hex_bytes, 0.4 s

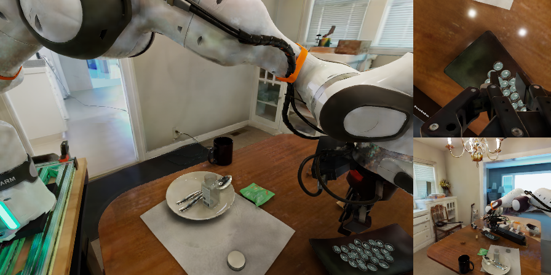R 296 377 307, -4 100 7, 54 -4 84, 27. Camera 485, -1 46 89, 100 2 0

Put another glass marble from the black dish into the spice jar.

7C0801816800800800B07
